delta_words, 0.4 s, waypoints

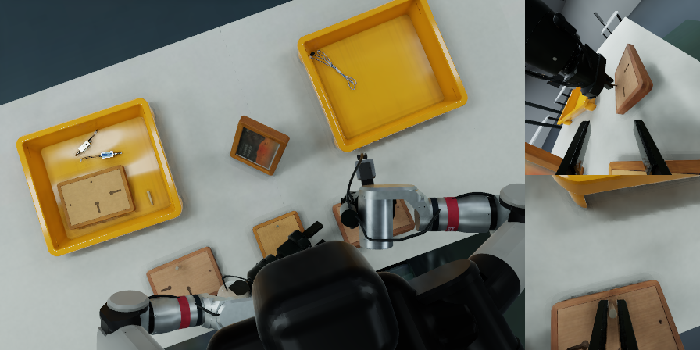R 247 1245 4, 12 98 14, 98 -14 12, 7. L 131 1211 -84, 76 29 59, 25 69 -67, 54. Camera 1294, -1 100 5, 100 1 0

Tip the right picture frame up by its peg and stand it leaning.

R left 37 down 4 away 29 tipnear 18 ccw 1 tipright 7 close 7 L right 0 open 1
